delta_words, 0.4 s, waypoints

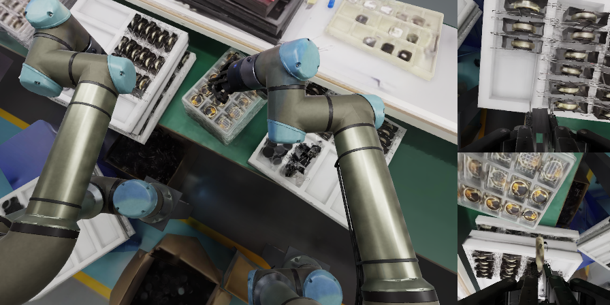R -44 648 372, -59 76 27, -33 8 -94, 9. L -346 742 419, 11 99 2, 34 -6 94, 21. Camera 1000, 0 97 26, 100 0 0

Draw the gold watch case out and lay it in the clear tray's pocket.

R right 0 tipaway 0 close 9 L left 133 down 3 near 70 tipnear 2 tipleft 1 close 21
